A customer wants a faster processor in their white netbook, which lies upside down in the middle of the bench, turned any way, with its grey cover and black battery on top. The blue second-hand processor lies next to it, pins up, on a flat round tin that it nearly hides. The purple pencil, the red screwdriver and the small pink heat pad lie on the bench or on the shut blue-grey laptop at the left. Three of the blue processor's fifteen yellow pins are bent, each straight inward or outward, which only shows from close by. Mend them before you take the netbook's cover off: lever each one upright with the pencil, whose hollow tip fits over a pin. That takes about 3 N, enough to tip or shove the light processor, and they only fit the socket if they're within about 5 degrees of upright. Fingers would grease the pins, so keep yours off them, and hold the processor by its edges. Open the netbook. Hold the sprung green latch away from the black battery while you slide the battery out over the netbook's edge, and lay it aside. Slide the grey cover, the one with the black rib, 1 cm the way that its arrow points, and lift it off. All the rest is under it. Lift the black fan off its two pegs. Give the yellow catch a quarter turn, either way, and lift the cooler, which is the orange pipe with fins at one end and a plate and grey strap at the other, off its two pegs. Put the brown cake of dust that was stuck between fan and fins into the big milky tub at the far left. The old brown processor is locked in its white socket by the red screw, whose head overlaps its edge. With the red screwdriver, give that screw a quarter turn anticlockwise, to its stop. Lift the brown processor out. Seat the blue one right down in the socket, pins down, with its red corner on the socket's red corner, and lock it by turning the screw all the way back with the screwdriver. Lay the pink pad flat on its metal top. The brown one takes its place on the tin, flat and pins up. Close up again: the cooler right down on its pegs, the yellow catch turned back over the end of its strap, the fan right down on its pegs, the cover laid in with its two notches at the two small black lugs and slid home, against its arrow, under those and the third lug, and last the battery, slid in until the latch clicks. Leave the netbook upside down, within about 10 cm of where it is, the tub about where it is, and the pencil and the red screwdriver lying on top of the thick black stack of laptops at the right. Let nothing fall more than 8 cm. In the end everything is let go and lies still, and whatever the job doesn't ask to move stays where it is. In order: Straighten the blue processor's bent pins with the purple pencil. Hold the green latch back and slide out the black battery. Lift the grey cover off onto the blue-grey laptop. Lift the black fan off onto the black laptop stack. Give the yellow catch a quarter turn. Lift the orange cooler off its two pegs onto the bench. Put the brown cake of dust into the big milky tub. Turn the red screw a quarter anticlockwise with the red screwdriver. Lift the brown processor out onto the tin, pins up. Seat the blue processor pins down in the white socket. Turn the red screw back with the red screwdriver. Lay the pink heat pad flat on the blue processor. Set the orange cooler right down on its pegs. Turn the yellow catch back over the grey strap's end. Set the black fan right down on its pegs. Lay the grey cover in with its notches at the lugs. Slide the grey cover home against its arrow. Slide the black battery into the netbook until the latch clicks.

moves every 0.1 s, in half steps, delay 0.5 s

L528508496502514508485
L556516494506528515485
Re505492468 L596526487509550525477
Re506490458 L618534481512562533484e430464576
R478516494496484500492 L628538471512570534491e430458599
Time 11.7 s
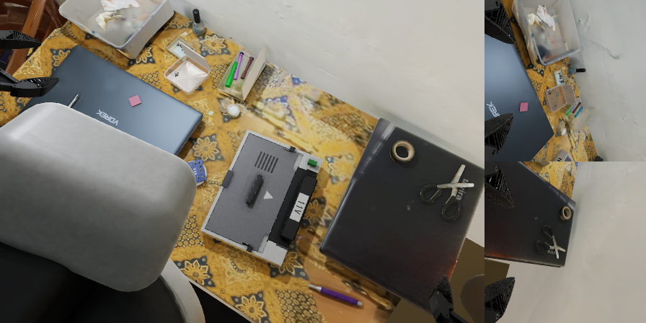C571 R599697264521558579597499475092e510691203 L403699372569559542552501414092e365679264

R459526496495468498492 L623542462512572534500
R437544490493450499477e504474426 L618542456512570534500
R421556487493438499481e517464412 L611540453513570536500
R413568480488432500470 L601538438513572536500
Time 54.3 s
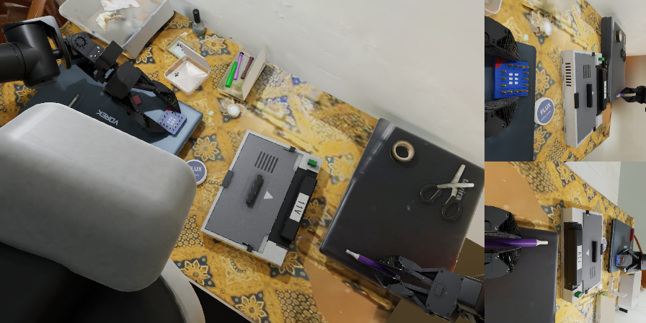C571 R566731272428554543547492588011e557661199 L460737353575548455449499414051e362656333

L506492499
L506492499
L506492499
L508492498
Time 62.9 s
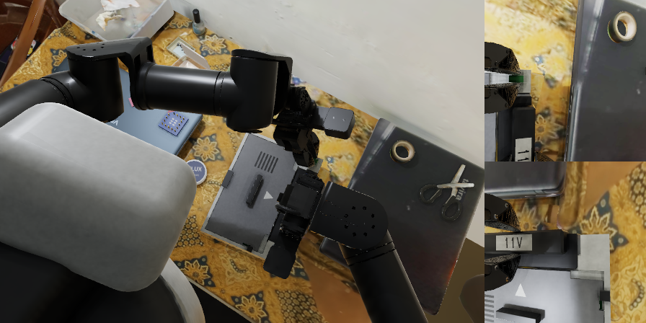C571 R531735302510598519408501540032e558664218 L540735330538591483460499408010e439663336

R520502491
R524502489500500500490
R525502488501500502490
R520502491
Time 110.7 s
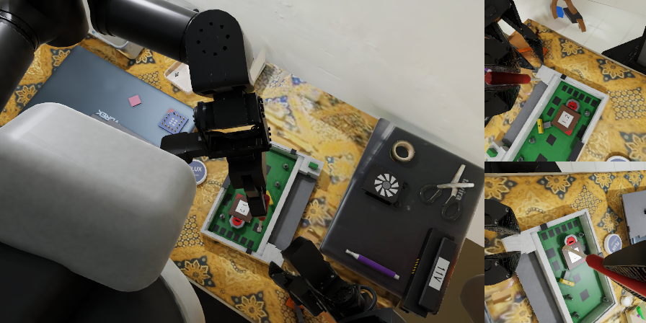C571 R517729275461582542573500569023e544651167 L512703294520589460491543590016e430636353

R603488463 L549504497453448518490
R621486457 L546504497453448518490e468560479
R623484458 L545504495452448520490e467562475
R618486461 L545502491451448519490
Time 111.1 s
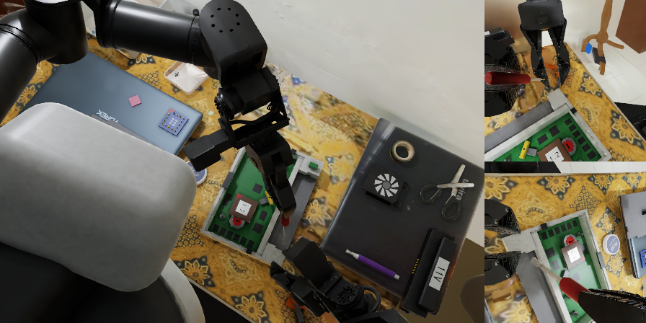C571 R520728274460581542572500569023e544649165 L522703292529575440454566560016e427645351

R609486466 L548500491452450516490
R579490474e499508503 L545500491453450518490
R557492484e500508504 L545500491451450519490
R529494495 L544498489451450519490
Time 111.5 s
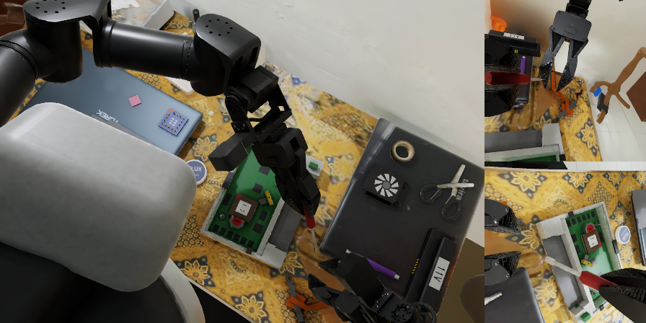C571 R541724266459581541571500570023e542645162 L533703292545557431430570512016e422655348

R513498499 L545498491453450518490e483558450
L548494487452450516490e490562441
L549492486449450515490
L549502489452450516490
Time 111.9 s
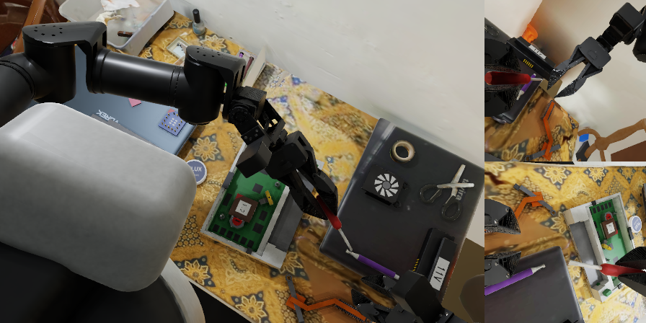C571 R557722260460582541572500569023e542645162 L544703291565540435427556461016e417665342

L551512489453450518490
L539560487467468512490
L531604489481484504490
L516632500492492507490e519526441
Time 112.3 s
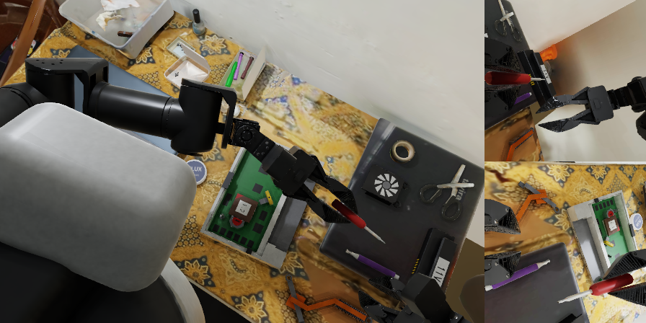C571 R558722260461582542573500569023e542645162 L556704291584530455448522417016e416677330

L508622493497498506490
L503578498
L498554501
L498524497500500500515
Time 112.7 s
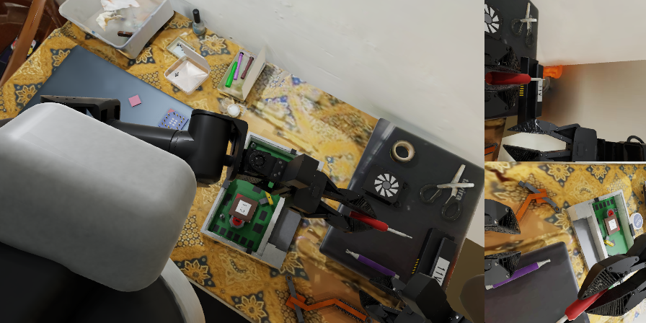C571 R559722260461582542573500569023e542645162 L564717289591527467465502406016e420684319

L499510494500500500515
L499502494500500500513
L498502497500500500506e501496511
L498502497e501496511
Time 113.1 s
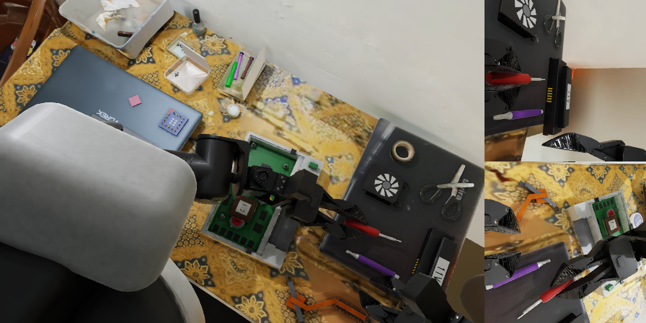C571 R559722260461582542573500569023e542645162 L565730290590528468466500406016e423686313

hold
L498504501
L499504503
hold
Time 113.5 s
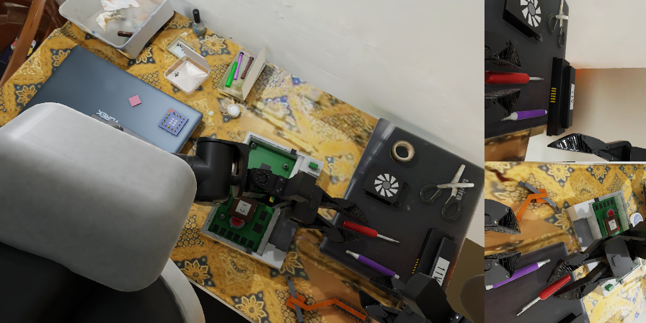C571 R559722260461582542573500569023e542645162 L565731289591527468466500406029e423686312

hold
hold
hold
L496472500
